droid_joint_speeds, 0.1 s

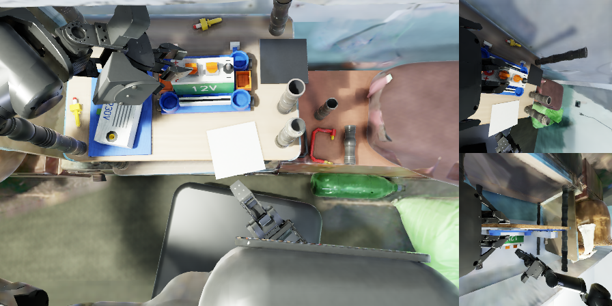R joints 20 -38 71 -116 85 33 -20, 196 38 5, 75 66 0, 0 0 100, 26. L joints -77 74 -87 -117 63 29 -31, 446 168 149, 27 -72 -64, -94 -34 -1, 28. Camera 168 55 730, 16 1 -99, 5 -100 0

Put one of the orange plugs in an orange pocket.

[0.00, 0.00, 0.00, 0.00, 0.00, 0.00, 0.00, 0.75, 0.05, -0.06, -0.03, 0.05, -0.03, -0.04, 0.05, 0.73]
